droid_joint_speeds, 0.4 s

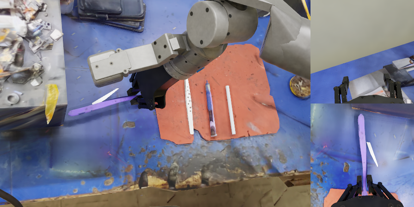R joints 64 14 -92 -75 12 41 55, 379 56 40, -6 26 -96, 97 25 0, 11. L joints 13 27 -29 -127 -28 46 -26, 460 334 317, 93 -24 -27, -25 -97 0, 72. Camera 145 215 720, 30 -26 -92, -7 -96 26

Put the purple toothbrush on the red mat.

[0.21, -0.09, -0.20, 0.28, -0.16, -0.85, 0.37, 1.00, 0.00, 0.00, 0.00, 0.00, 0.00, 0.00, 0.00, 0.00]
